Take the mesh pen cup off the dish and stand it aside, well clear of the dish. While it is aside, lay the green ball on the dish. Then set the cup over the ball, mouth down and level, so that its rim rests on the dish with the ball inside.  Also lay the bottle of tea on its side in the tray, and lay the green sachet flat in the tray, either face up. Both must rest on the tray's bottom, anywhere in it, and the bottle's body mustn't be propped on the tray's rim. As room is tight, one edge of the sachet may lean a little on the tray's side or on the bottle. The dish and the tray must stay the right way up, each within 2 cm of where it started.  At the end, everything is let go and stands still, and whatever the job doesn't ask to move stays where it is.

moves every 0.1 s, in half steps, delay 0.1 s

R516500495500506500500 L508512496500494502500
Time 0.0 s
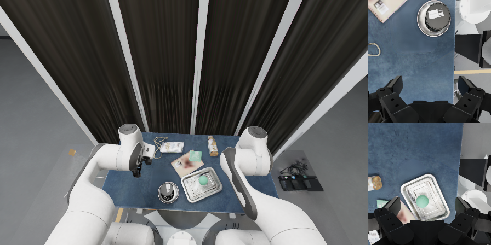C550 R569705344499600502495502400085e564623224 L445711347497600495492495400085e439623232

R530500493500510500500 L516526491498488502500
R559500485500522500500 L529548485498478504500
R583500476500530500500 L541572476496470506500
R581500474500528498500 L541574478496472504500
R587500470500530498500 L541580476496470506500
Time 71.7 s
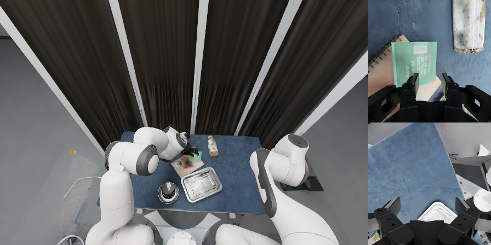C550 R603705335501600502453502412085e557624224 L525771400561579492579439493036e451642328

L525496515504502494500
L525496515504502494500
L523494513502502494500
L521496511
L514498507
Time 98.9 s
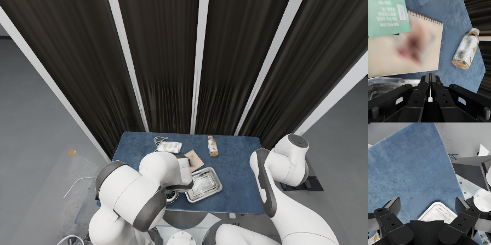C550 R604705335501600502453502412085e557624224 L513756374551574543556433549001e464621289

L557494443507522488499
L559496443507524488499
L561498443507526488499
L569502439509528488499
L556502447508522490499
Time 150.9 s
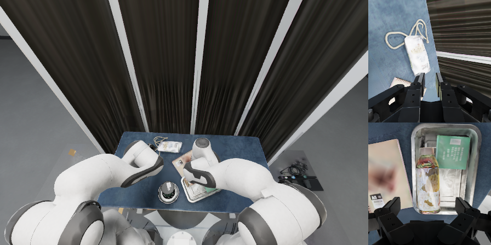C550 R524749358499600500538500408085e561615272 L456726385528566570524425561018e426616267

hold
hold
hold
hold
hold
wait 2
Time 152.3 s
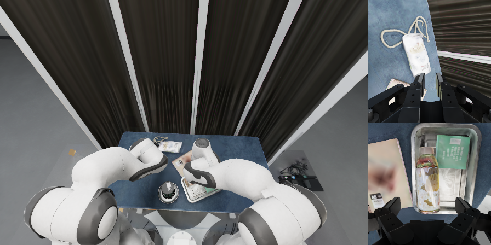C550 R523749358499600500538500408085e561615272 L460730392528568568525427563018e434616277

L536568582492502504500
L536572584492504504500
L536574584492504504500
L536574582492502504500
L538574580492502504500
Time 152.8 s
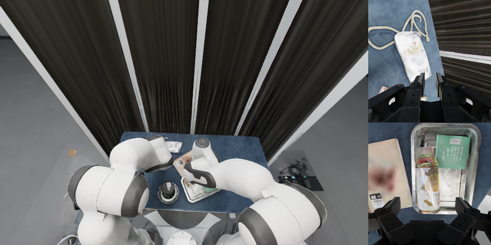C550 R523749358499600500538500408085e561615272 L466740405527572564528430566018e451619292

L540576580490502502500
L538574580490504502500
L534576577490504500500
L525574571490502500500
L517562557492502498500
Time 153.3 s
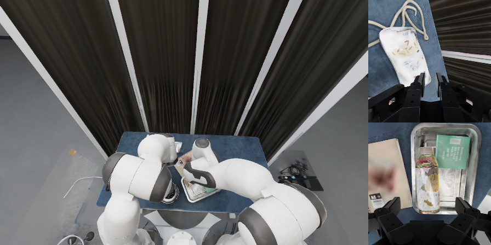C550 R523749358499600500538500408085e561615272 L473750417525576560531435569018e466628304

L512560543
L507554532
L505550524
L505542520
L505538516500500494500
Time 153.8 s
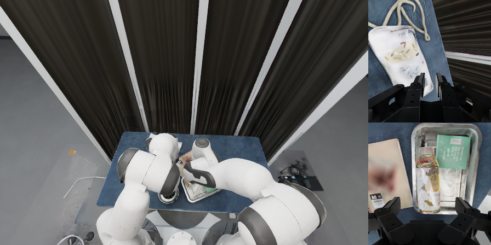C550 R523749358499600500538500408085e561615272 L476759423523578558533438571018e472635312

L505532512500500494500
L502532510500500494500
L502530508502502494500
L502530508502502492500
L500526508502502494500
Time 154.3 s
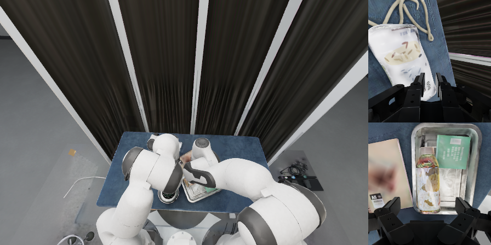C550 R523749358499600500538500408085e561615272 L476763424523579557532438572018e474638314

L498518508502502494500
L498512508502502494500
L498510508502502494500
L498508506502504494500
L498508506502502494500
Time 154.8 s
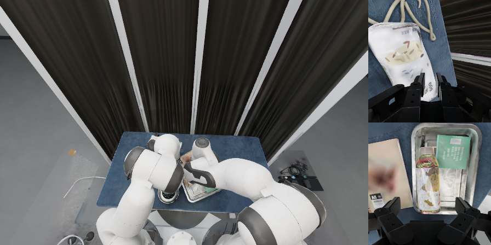C550 R523749358499600500538500408085e561615272 L476765425523579557532438572018e475639315

L496508504
L498506504
L502504502
L504500500
L504500500
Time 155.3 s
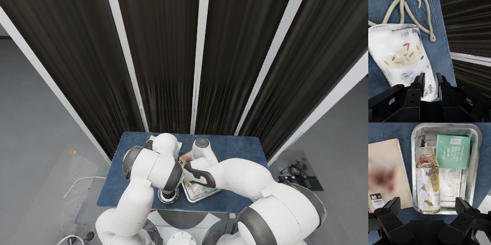C550 R523749358499600500538500408085e561615272 L476766425525578558531437571018e474640316

hold
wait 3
L498508498
L498518498
L498524498
L500526500
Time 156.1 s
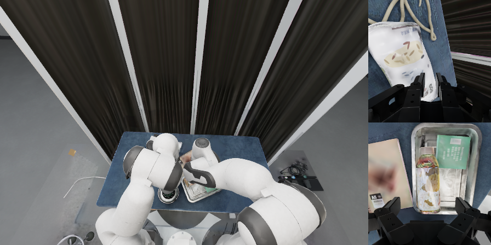C550 R523749358499600500538500408085e561615272 L476767425525578558531437571018e474640317

L500518502
L500514504
L500512504
L500512504
L500512504
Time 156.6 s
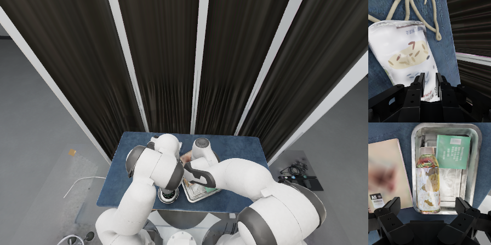C550 R523749358499600500538500408085e561615272 L476771425525578557531437572018e476642318

L500514504
L498514504
L498510504
L498508504
L498506504
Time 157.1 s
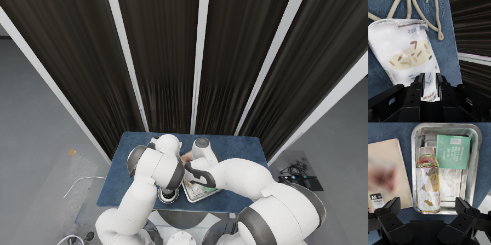C550 R523749358499600500538500408085e561615272 L476772425525578558531437572018e476643319

L498506502
L498506502
L498504500
L498504500
L498504498
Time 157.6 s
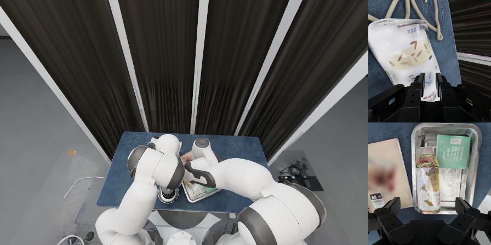C550 R523749358499600500538500408085e561615272 L476773425526577558531437571018e476644319

L498504498
L498504496
L506504496
L512504495
L518504495
L524504493
L524504493
L526504491
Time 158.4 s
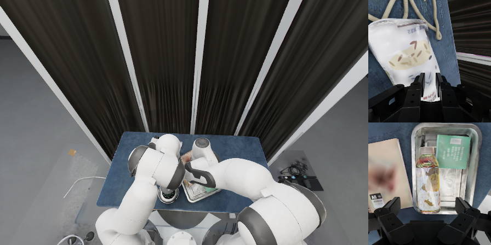C550 R523749358499600500538500408085e561615272 L477773426526577558530436571018e477644319

L528504489
L523504487
L519504487
L513504487
L509504488
